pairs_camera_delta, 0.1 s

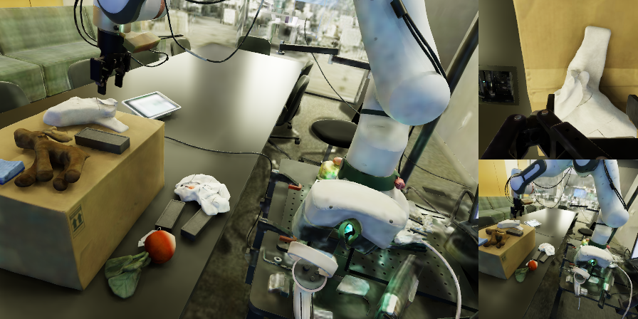R -370 -202 810, -30 79 54, -24 48 -84, 73. Camera 678, 15 -84 -52

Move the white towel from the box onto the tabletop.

position x=-1 y=-7 z=+6 rotation rx=-0.3 ry=-0.3 rz=+0.2 grip=-1
